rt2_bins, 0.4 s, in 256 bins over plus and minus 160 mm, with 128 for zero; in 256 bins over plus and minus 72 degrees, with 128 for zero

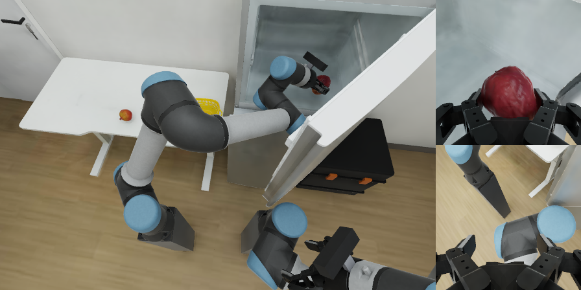R -125 -197 541, 23 40 -89, 69 -71 -14, 85. L 530 -411 415, 32 -73 -60, -86 -49 14, 66. Camera -140 -18 1116, 47 2 -88, 4 -100 -1

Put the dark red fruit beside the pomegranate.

0 128 128 128 128 128 128 0 128 128 127 128 128 128 177
